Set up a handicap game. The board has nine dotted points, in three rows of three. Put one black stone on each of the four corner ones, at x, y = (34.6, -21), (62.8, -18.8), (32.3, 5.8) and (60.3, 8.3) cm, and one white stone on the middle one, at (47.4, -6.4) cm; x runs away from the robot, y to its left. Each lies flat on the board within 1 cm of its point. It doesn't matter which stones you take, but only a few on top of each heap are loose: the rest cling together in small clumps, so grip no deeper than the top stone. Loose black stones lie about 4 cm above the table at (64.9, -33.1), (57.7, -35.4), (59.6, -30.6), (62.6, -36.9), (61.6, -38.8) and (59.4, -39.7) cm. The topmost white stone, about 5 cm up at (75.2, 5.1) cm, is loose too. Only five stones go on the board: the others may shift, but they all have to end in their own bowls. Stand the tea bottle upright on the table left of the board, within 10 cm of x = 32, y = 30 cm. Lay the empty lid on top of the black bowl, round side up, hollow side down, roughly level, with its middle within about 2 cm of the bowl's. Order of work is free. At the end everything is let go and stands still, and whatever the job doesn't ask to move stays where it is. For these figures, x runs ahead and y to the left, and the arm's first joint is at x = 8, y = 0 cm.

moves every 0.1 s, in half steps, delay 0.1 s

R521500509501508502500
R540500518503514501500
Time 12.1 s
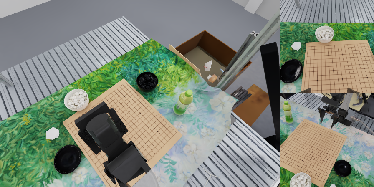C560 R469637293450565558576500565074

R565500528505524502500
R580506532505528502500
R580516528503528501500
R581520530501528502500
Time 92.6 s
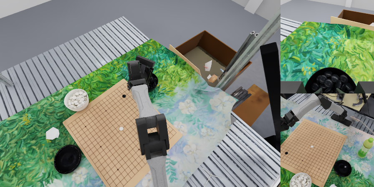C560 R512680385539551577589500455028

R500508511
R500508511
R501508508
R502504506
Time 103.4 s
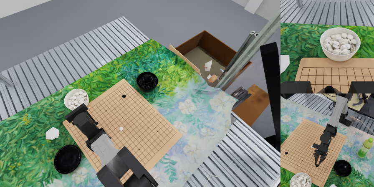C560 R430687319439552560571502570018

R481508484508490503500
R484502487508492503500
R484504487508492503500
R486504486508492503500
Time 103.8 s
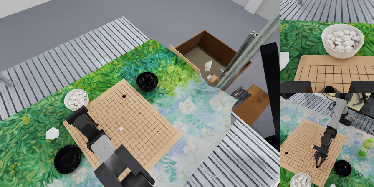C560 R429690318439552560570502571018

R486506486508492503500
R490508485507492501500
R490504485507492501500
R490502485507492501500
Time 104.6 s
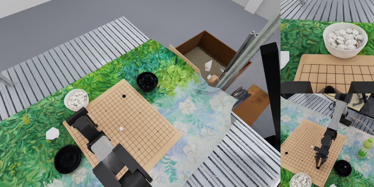C560 R428693318438551559570501572018

R492500486505494502500
R493498488505494502500
R493498488505494502500
R494496490504494500500
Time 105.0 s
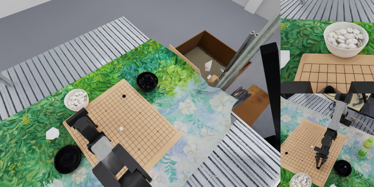C560 R428693317438551559569501572018

R493494494504496500500
R495490498
R498492501
R500494500
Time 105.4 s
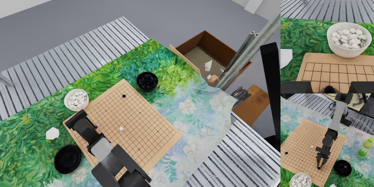C560 R427693316436550559568500573018

R500496500
R500496500
R500496500
R500496500
R500496500
R500496500
R500496500
R500496500
R500496500
R500496500
R500496500
R501496502
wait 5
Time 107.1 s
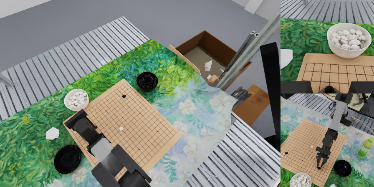C560 R427693316436549559568500573018

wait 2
R502506499
R502512499497500499500
R503516497
R503520497497500497500
R503522497
R505524496
R505524496496500495514
R505524496496500495509
R505524496
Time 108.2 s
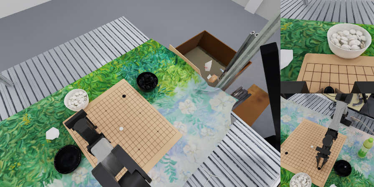C560 R427693316436549559568500573027

R505524496
R506524498
R506524498
R503522497
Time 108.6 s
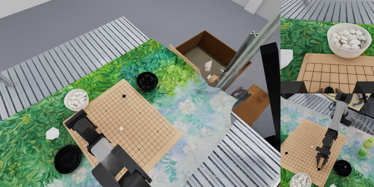C560 R427693316436549559568500573026

R503522497
R501494497499500498500
R500466500501500502500
R502426504504502505500
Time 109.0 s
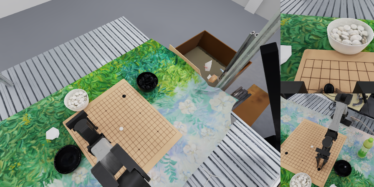C560 R428696315438552558568500573026

R501388508507502508500
R517368526506508510500
R535364544505516511500
R556396557499524507500
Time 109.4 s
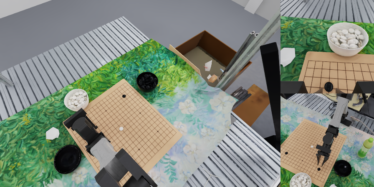C560 R429687315438553558568500573026

R575432562493528503500
R578458555487530499500
R578470548485530500500
R574462550487530501500
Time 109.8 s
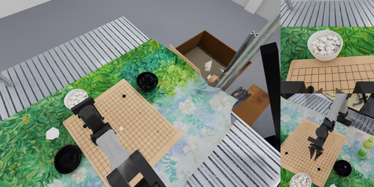C560 R440680325446556563577502564026

R573454552490530502500
R575450556491532504500
R575450558491532504500
R574454554491532504500
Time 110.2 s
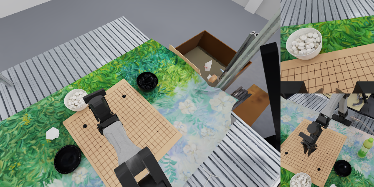C560 R452679332456562565585506552026

R574460554491532504500
R576468554490532502500
R572478549487530501500
R576486549487532499500
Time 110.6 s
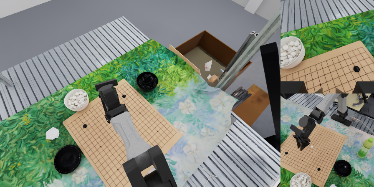C560 R464673341465565568592509539026

R577492546485532500500
R571492542485530500500
R574490544486532502500
R574486545486532502500
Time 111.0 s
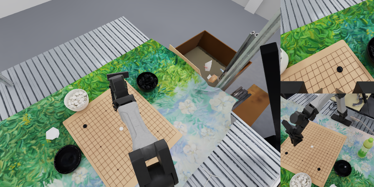C560 R475672348474570567596511525026

R565486538489528500500
R569492541489528500500
R571496542487530501500
R565500543490528502500
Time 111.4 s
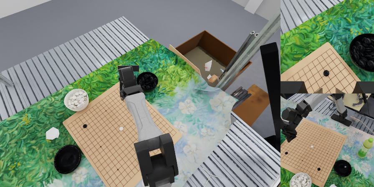C560 R485671355482574565598512513026

R568508546492528501500
R567516542492526501500
R547512535496520500500
R541512531498516501500
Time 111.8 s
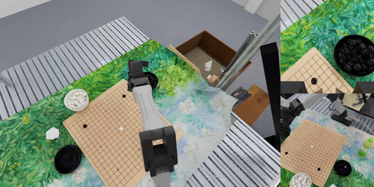C560 R495674362489577563599513501026

R533510528500514500500
R524502527503510501500
R525502531504510500500
R525502529504510500500
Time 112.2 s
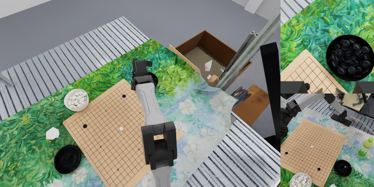C560 R499678365492579561599513496026

R519498527504510500500
R519498525504508500500
R518496523504508500500
R515494522504508500500
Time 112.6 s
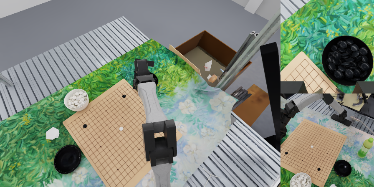C560 R500680367493579561599513495026

R515494520504508500500
R516496519504508500500
R516496519504508500500
R516494519506508500500
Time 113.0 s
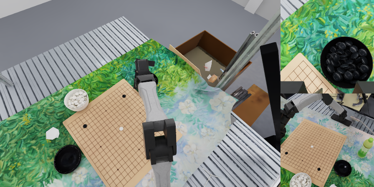C560 R501681368493579561599513494026

R515492520507508501500
R515490520507508501500
R513490521507508501500
R513492521507508501500
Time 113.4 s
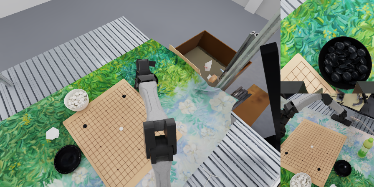C560 R502682369494579560599513493026

R511490521507506501500
R511488521507506501500
R508484520509506501500
R508484520509506501500
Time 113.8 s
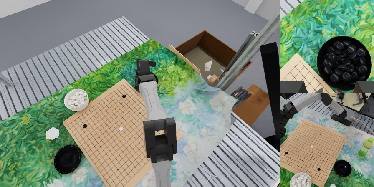C560 R503683369494580560599513493026

R508484519507506501500
R508484519507506501500
R508486519507506501500
R507492512506504500500
R505496507
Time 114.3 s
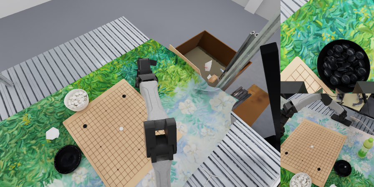C560 R503681370494578562599514491026

R502500504
hold
hold
R500504496
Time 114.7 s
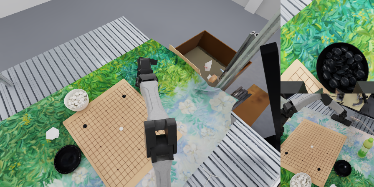C560 R504681372495577564599514491026

R500504494
R500504494
R500502494
hold
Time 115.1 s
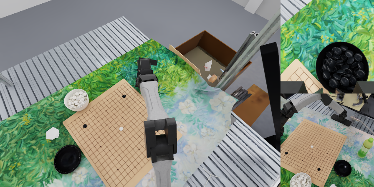C560 R504681371495577563599514490026

R499496498
R498492501
R498492501
R498492501
R498492501
R498492501
R498492501
R498492501
R498494501
R501494502
R502496506
R504500509
R505504513500502500500
R507508517
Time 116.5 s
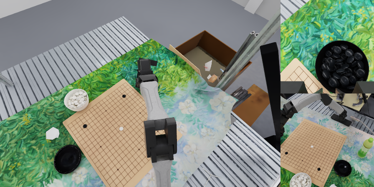C560 R504682371495577563599514490026

R508514514
R511532511
R514548507491502499500
R513552506491504499500
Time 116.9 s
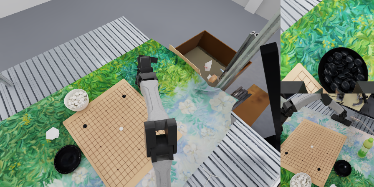C560 R504678374495575566599514491026

R514548503491502499500
R510540503493502499500
R509536505493502499500
R509534505494502500500
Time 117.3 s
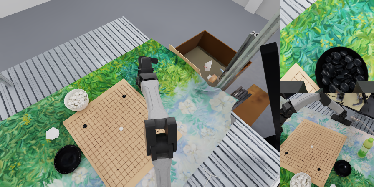C560 R505681375496576565598514490026

R510534503493502499500
R510534498493502499500
R508534499493502499500
R508534499493502499500
R508534499493502499500
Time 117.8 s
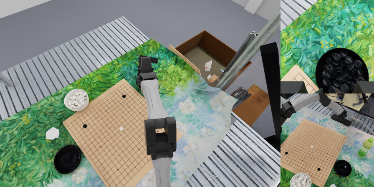C560 R505681375496575566598514490026

R507532497493502499500
R507522497
R504506498
R501494502
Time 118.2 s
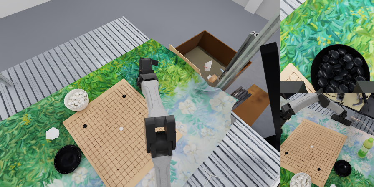C560 R506686375497578563598513489026

R499492503
R499494503
hold
hold
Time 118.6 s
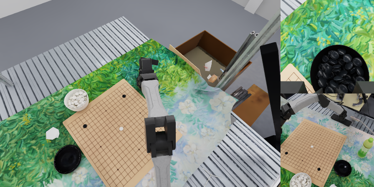C560 R506685375497578563598513489026

R498500501
R497504499
R497508499
R497512499498500501500
R499514498
R499518498
R498520496
R498522496496500500500
R498524496
R498524496
R498522496
R499518498
R499516498
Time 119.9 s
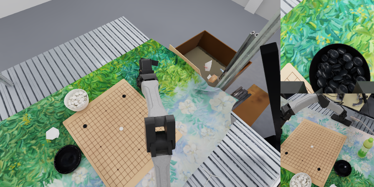C560 R506687375497578562598513488026

R499516498
R499516498
R499516498
R499516498
R499512498
R497508499
R499504498
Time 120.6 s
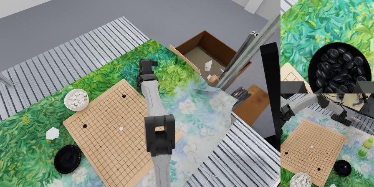C560 R506688375497579561599513488026

hold
hold
hold
hold
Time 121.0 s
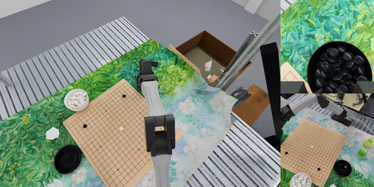C560 R506689374497579561599513488026

hold
hold
R500498500500500500490
R498498501500500500490
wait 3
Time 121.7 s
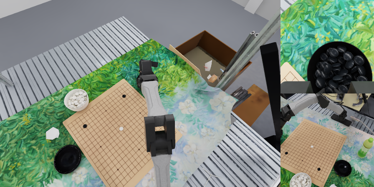C560 R506689375497579561598513488017

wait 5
R500488500501500502495
R501478502503500501495
R500452504509500501495
R498426505514500503509
R498386505520500503500
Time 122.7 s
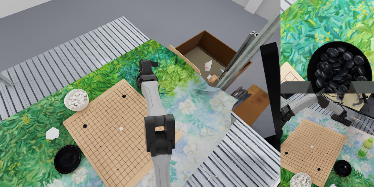C560 R506689375497579561598513488017

R500348506527500504500
R510338477527500502500
R519346445522500502500
R526388420514498498500
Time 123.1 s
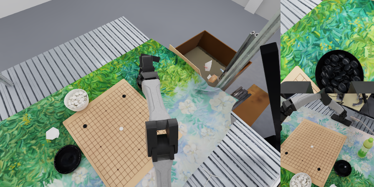C560 R506674373496573568598515489017

R530422421512498497500
R526454442509498496500
R528476441507496495500
R526484436509494494500
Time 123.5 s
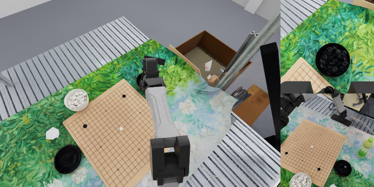C560 R510664361497572569598515489017

R522482448509494494500
R522478448512492493500
R522478452517490493500
R520484453515492494500
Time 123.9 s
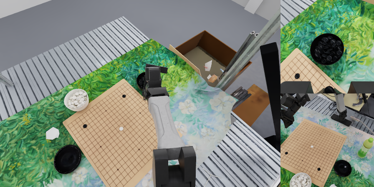C560 R513667350498573568599512489017

R522488448512492493500
R521490451514490492500
R518492449514490492500
R521496444512490493500
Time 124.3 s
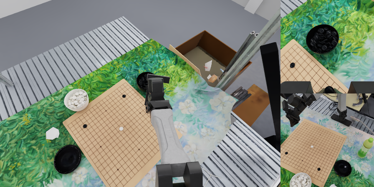C560 R516670340499573568599509491017

R522496443514490492500
R522498443514490492500
R523504439513488490500
R522506442513488490500
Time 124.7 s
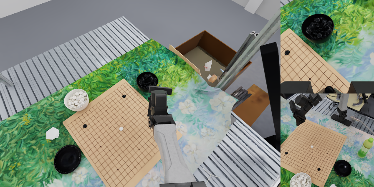C560 R520674329501573569600506493017

R521510440512488493500
R519522445512488493500
R516532455513488495500
R511530468511488495500
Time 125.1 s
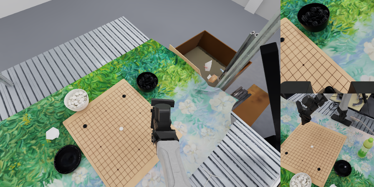C560 R524680317502572569600502496017

R505528481511490495500
R501518493514492497500
R501508502514492498500
R501508502513492499500
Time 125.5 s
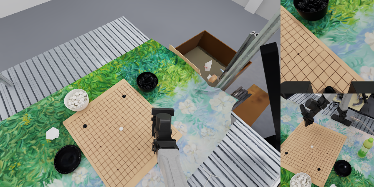C560 R525687312502572569600500497017

R500508504513492499500
R499508503511494500500
R499512498506494500500
R499514498504494500500
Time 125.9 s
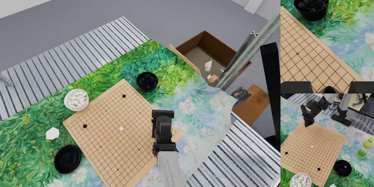C560 R525689312501570572600500498017

R499510498504494500500
R499512498504494498500
R498510496504494498500
R498510496504494498500
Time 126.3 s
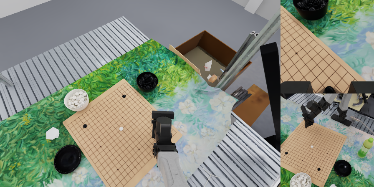C560 R525691312501569572600500498017

R498510494502494499500
R498510496502494499500
R498508496502494499500
R498506494502494499500
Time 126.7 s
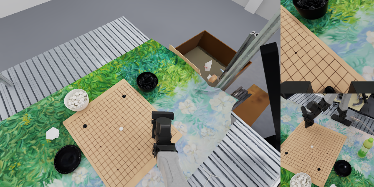C560 R525692312501569572600500498017

R500506494502494499500
R500506494502494499500
R500506494502494499500
R498506494502494499500
